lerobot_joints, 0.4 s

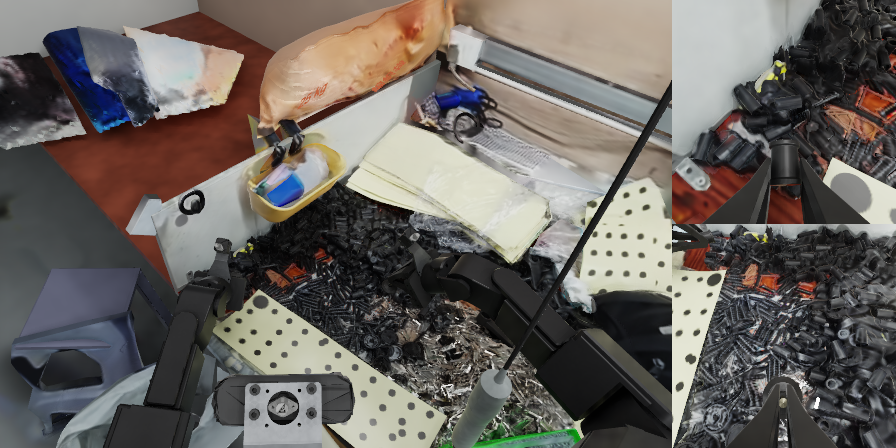R joints -40 42 47 -81 -55 26 38, 521 -179 124, 47 61 -64, 78 -62 -2, 5. L joints 21 -4 -8 78 7 -5 -48, 572 154 56, 77 -15 -62, -21 -98 -2, 21. Camera -43 -21 855, 70 -5 -71, -3 -100 3
{"right_j1.pos": -39.5, "right_j2.pos": 41.7, "right_j3.pos": 46.9, "right_j4.pos": -81.3, "right_j5.pos": -55.2, "right_j6.pos": 25.8, "right_j7.pos": 38.4, "right_grip.pos": 5, "left_j1.pos": 21.3, "left_j2.pos": -3.9, "left_j3.pos": -8.3, "left_j4.pos": 78.4, "left_j5.pos": 6.6, "left_j6.pos": -4.7, "left_j7.pos": -47.5, "left_grip.pos": 21}

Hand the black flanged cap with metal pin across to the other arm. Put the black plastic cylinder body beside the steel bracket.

{"right_j1.pos": -41.2, "right_j2.pos": 33.8, "right_j3.pos": 50.1, "right_j4.pos": -81.7, "right_j5.pos": -51.5, "right_j6.pos": 27.7, "right_j7.pos": 36.3, "right_grip.pos": 0, "left_j1.pos": 18.2, "left_j2.pos": 2.3, "left_j3.pos": -3.6, "left_j4.pos": 80.2, "left_j5.pos": -2.7, "left_j6.pos": 12.0, "left_j7.pos": -46.4, "left_grip.pos": 0}
